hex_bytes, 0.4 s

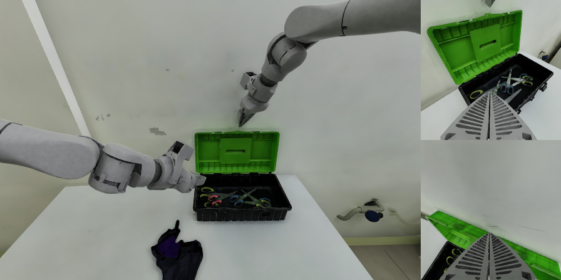R 125 309 666, -21 85 49, 91 -1 42, 0. L -30 432 458, 46 66 59, 79 0 -62, 0. Base. Camera 626, 0 50 86, 100 1 0

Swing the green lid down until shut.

82D7F0815800800800FFF7F97FA7D780A82E7EDFFF800800800
